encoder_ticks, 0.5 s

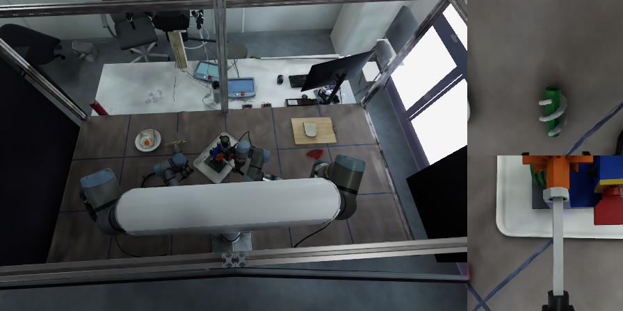R joints 31 -50 104 -100 118 20, 383 -70 169, -8 10 -99, 73 -67 -13, 19. L joints -35 -106 -105 -94 -99 75, 455 342 70, 19 19 -96, -67 74 2, 52. Camera -192 -6 1651, 42 -3 -91, -7 -100 0
2402,1474,3236,912,3386,2276,19,1655,837,850,979,925,2897,52

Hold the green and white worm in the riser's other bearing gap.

2402,1474,3236,912,3386,2276,0,1680,831,848,986,934,2879,51
